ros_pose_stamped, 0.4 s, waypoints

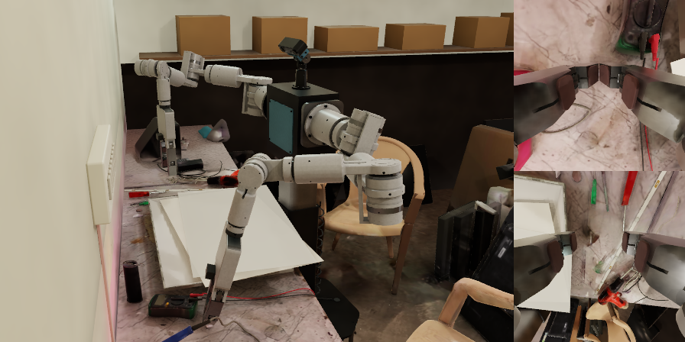R 451 -383 149, 0 -1 -100, -1 -100 1, 101. L 556 552 26, 25 -9 -96, -35 -94 0, 15. Base. Camera 850 1630 876, -36 -87 -34, -93 38 0
right_pose: {position: {x: 0.4510, y: -0.3833, z: 0.1486}, orientation: {x: 1.000, y: -0.003, z: -0.001, w: 0.003}}
right_gripper: {position: 0.1010}
left_pose: {position: {x: 0.5559, y: 0.5519, z: 0.0262}, orientation: {x: 0.975, y: -0.175, z: 0.135, w: 0.024}}
left_gripper: {position: 0.0152}
base: {forward: 0.0000, left: 0.0000, turn_left: 0.000}

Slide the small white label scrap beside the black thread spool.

right_pose: {position: {x: 0.4510, y: -0.3834, z: 0.1484}, orientation: {x: 1.000, y: -0.003, z: -0.001, w: 0.003}}
left_pose: {position: {x: 0.5578, y: 0.5501, z: 0.0210}, orientation: {x: 0.975, y: -0.174, z: 0.133, w: 0.025}}
